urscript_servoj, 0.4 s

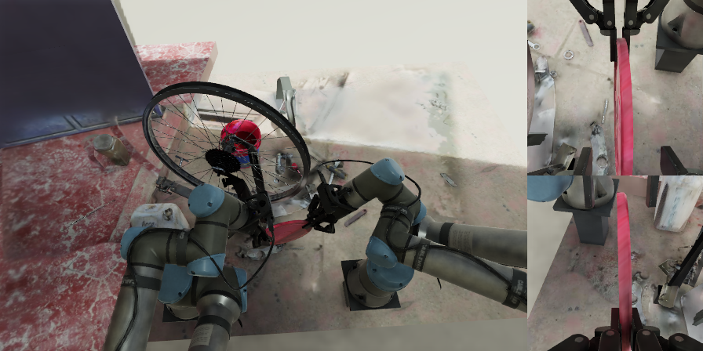R joints -35 -41 -157 -41 118 -38, 155 -91 356, -12 66 -74, 98 18 0, 10. L joints -98 -32 -144 -84 65 70, 133 30 385, 8 -47 -88, -99 -17 0, 60. Camera -198 44 1245, 52 -1 -85, -6 -100 -2
servoj([-0.6143, -0.7189, -2.7450, -0.7122, 2.0617, -0.6586]) # right
rq_move(227) # right
servoj([-1.7109, -0.5619, -2.5117, -1.4699, 1.1306, 1.2155]) # left
rq_move(81) # left

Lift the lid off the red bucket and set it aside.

servoj([-0.5238, -0.7475, -2.7491, -0.6438, 2.0137, -0.5727]) # right
rq_move(255) # right
rq_move(80) # left
